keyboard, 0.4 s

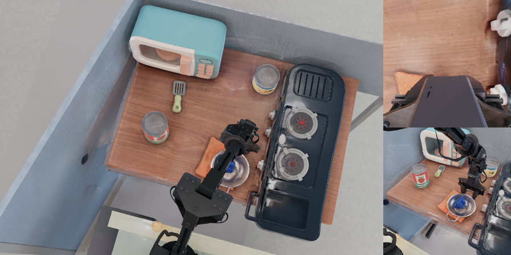R 119 1250 289, -1 100 -1, 93 0 -38, 36. Camera 1281, 0 96 26, 100 0 0

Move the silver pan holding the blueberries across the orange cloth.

> a6 r16 w13 k1 e4 j1 x36
